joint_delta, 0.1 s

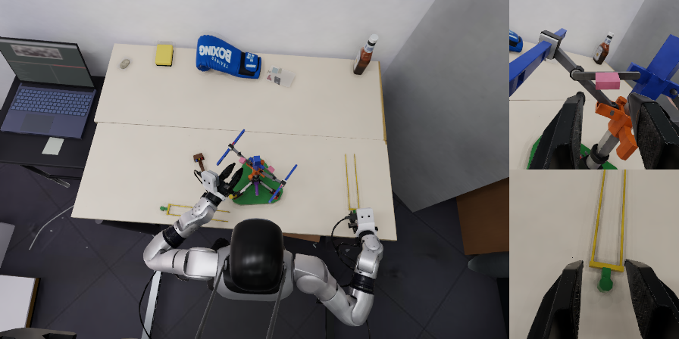R joints 32 -46 -43 -27 34 40 31, 205 -347 73, 79 2 -61, 16 -97 17, 31. L joints -9 55 -14 -47 -81 7 22, 295 77 211, 85 -52 2, -48 -76 44, 32. Camera -13 14 1079, 33 1 -94, 6 -100 1

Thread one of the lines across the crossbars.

R524499461505542558506501 L500500500500500500500501
